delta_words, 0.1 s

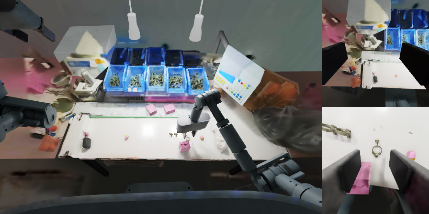R 158 790 369, 0 100 -1, 98 0 22, 46. L -428 294 510, -2 82 57, 100 1 3, 88. Base. Head -2 54. Camera 853, 0 82 58, 100 0 0

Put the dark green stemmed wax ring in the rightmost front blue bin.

R left 1 down 4 away 3 tipaway 1 close 1 L right 0 tipaway 0 close 1 B500500500 E500500
